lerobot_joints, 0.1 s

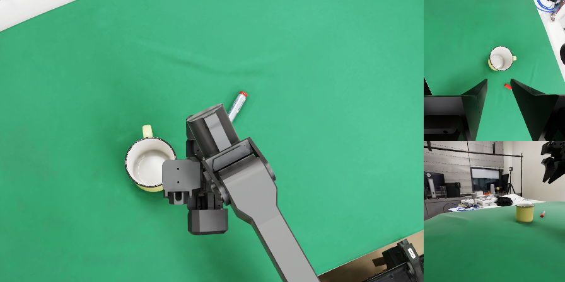R joints 2 112 106 -63 -15 -63, 451 61 206, 33 27 -90, 89 -40 20, 41. Camera 242 135 1365, 21 -11 -97, -43 -90 1
{"j1.pos": 2.2, "j2.pos": 112.3, "j3.pos": 105.9, "j4.pos": -62.7, "j5.pos": -15.1, "j6.pos": -63.0, "grip.pos": 48}

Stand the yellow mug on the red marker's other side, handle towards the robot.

{"j1.pos": 2.4, "j2.pos": 122.5, "j3.pos": 116.7, "j4.pos": -69.7, "j5.pos": -18.1, "j6.pos": -76.7, "grip.pos": 48}
